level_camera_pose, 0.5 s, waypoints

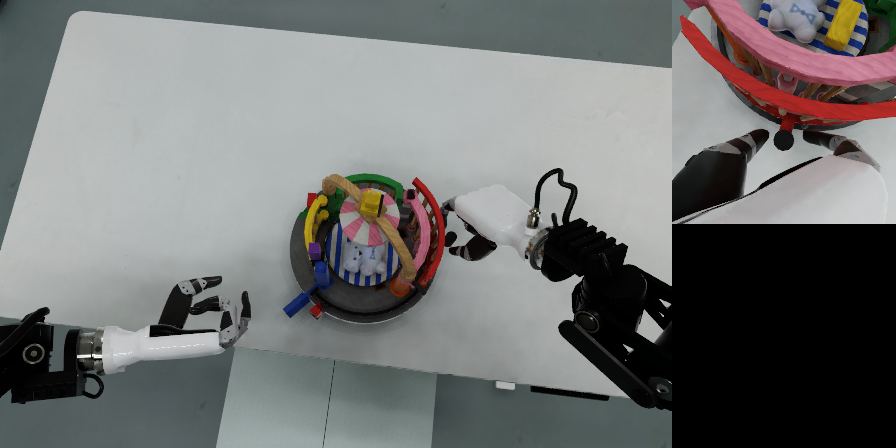R 159 735 199, -48 86 -15, -31 -1 95, 30, tips -25 134 201, -32 180 214, -39 127 163, -60 130 156, -82 134 150. L -153 679 116, 38 48 79, 86 13 -49, 33, tips 28 113 189, 30 181 200, 37 127 148, 58 132 142, 80 136 135. Camera 773, -1 96 29, 100 1 0
R540684300452586485469499595030t500500500i500500500m500500500r500500500l500500500 L462670279538548579586513451033t500500500i500500500m500500500r500500500l500500500

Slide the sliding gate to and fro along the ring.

R540684300447584486463492592036 L462670279538548579586513451038t500501500
